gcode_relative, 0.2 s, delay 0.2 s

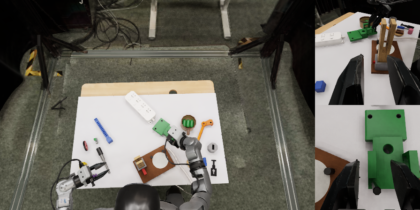R 345 -114 94, 41 49 -77, 76 -65 0, 37. L 189 184 218, 47 -85 -25, -88 -48 0, 27. Camera 65 -42 1196, 38 0 -92, -3 -100 -1

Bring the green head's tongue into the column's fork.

T1 G91 G1 X1.6 Y2.7 Z-4.5 A0.0 B0.0 C0.0 S37.1
T2 G91 G1 X0.0 Y0.0 Z0.0 A0.0 B0.0 C0.0 S26.5
